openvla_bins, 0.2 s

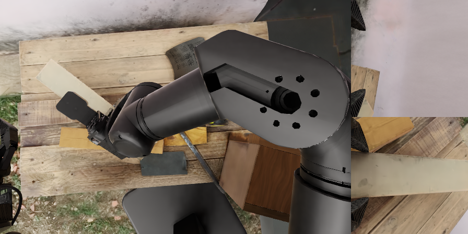R -209 1 686, -35 -17 92, 60 -79 8, 78. L -507 5 594, -33 -89 31, 94 -34 0, 95. Camera 758, 0 -8 -100

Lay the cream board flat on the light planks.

127 105 133 129 125 103 100 128 128 128 128 128 128 255
